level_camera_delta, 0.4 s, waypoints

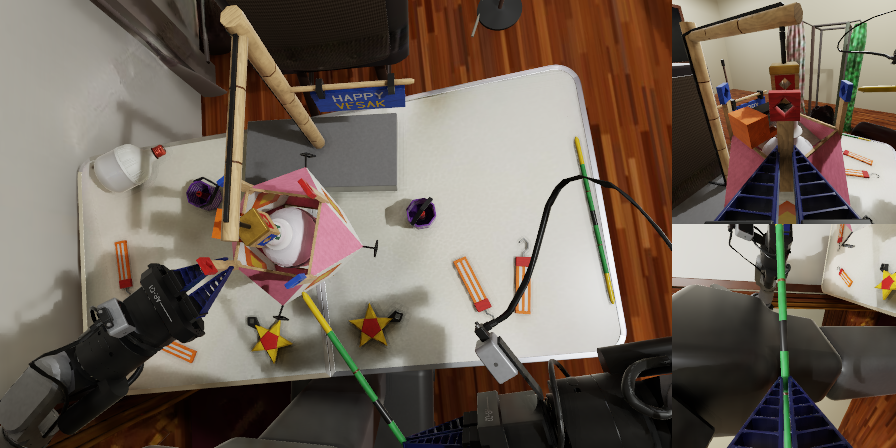R -7 504 -199, -97 16 -17, 14 98 11, 7. L -268 539 6, 81 -2 58, 58 1 -81, 14. Camera 903, -19 98 12, 98 19 0

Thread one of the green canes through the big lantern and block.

R495499506500500500493 L500500500500500500486
